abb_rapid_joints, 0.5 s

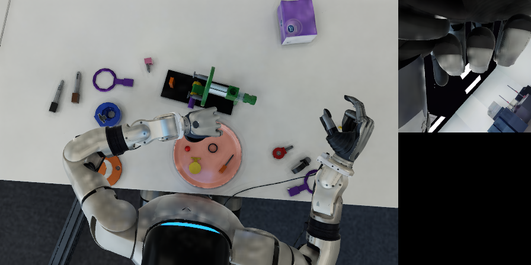R joints 19 -54 -19 -23 17 10 -19, 302 -277 268, 80 56 -21, -58 62 -53, 38, tips -14 -72 126, -14 -123 125, -1 -82 78, 13 -84 74, 29 -88 66. L joints -45 47 -61 -20 37 -6 -31, 234 -16 91, -20 -13 -97, 32 -95 6, 32, tips 20 68 134, 18 112 133, 20 80 83, 32 82 74, 44 86 63. Camera 132 -11 899, 12 2 -99, 13 -99 0
T_ROB_R: MoveAbsJ [18.8,-54.1,-19.3,-22.6,16.8,9.8,-19.3], vmax, fine, tool0;
T_ROB_R: g_MoveTo 38.0;
T_ROB_R: Set_thumb [-14.4,-71.9,125.9];
T_ROB_R: Set_index [-14.3,-122.7,124.8];
T_ROB_R: Set_middle [-1.3,-82.3,77.8];
T_ROB_R: Set_ring [13.1,-84.4,73.5];
T_ROB_R: Set_little [28.5,-88.4,66.3];
T_ROB_L: MoveAbsJ [-45.2,47.1,-60.7,-19.6,37.4,-5.9,-30.8], vmax, fine, tool0;
T_ROB_L: g_MoveTo 31.6;
T_ROB_L: Set_thumb [19.8,67.6,134.0];
T_ROB_L: Set_index [18.4,111.9,132.6];
T_ROB_L: Set_middle [19.5,80.1,82.5];
T_ROB_L: Set_ring [32.1,82.4,74.2];
T_ROB_L: Set_little [44.3,85.8,63.2];

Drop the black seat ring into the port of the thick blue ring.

T_ROB_R: g_MoveTo 40.2;
T_ROB_R: Set_ring [13.1,-84.4,73.4];
T_ROB_L: MoveAbsJ [-37.2,40.3,-59.8,-5.1,25.6,-9.5,-28.4], vmax, fine, tool0;
T_ROB_L: g_MoveTo 38.2;
T_ROB_L: Set_thumb [19.5,66.5,134.3];
T_ROB_L: Set_index [18.2,113.0,132.9];
